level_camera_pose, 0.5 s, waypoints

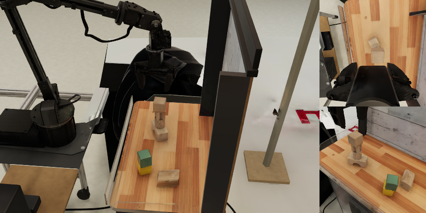R -9 447 670, 0 100 -1, 99 0 -16, 56. Camera 613, 0 61 79, 100 -1 0
R498612418500600499599500484056

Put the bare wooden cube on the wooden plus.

R498611418501600499599499485056
